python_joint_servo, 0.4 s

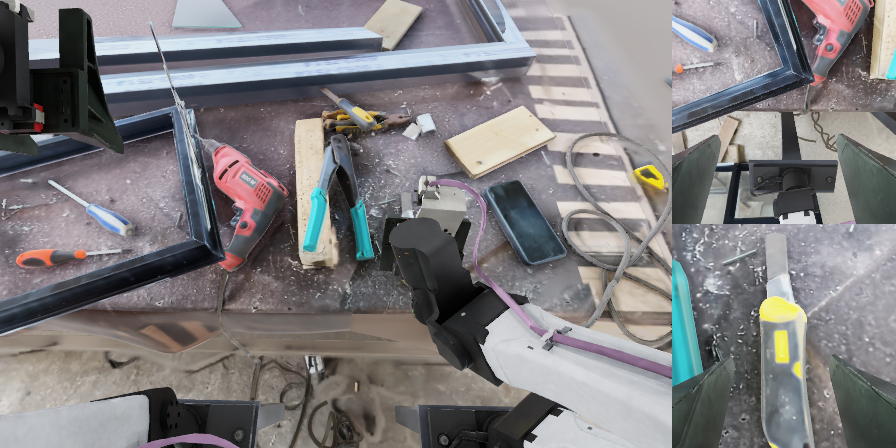R joints 36 77 19 19 32 24, 288 -120 45, 85 -5 -53, -7 -100 -1, 70. L joints 12 86 111 -88 6 9, 275 275 316, 46 -1 -89, 2 -100 2, 87. Camera 52 1 570, 46 2 -89, 2 -100 -1
right.servo_j([0.621, 1.342, 0.338, 0.330, 0.565, 0.421])
right.gripper.move(0.070)
left.servo_j([0.208, 1.506, 1.938, -1.536, 0.103, 0.154])
left.gripper.move(0.087)

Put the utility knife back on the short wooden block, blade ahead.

right.servo_j([0.602, 1.425, 0.329, 0.374, 0.520, 0.406])
right.gripper.move(0.071)
